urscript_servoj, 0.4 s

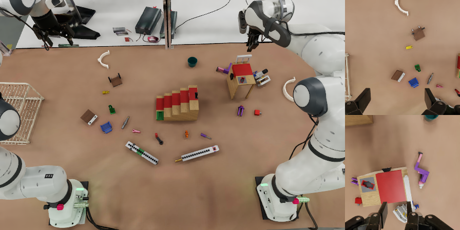R joints 1 25 9 -80 -3 103 -76, 671 -421 313, -2 2 -100, 100 -7 -2, 35. L joints 3 5 -11 -86 -1 89 -5, 571 469 462, -3 -5 -100, -1 -100 5, 88. Camera -157 -10 1206, 44 0 -90, -2 -100 -1
servoj([0.0204, 0.4406, 0.1534, -1.3962, -0.0464, 1.7961, -1.3213]) # right
rq_move(154) # right
servoj([0.0554, 0.0856, -0.1833, -1.5007, -0.0220, 1.5456, -0.0888]) # left
rq_move(0) # left

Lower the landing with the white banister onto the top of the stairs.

servoj([0.0346, 0.5107, 0.1659, -1.3515, -0.0823, 1.8309, -1.4147]) # right
rq_move(155) # right
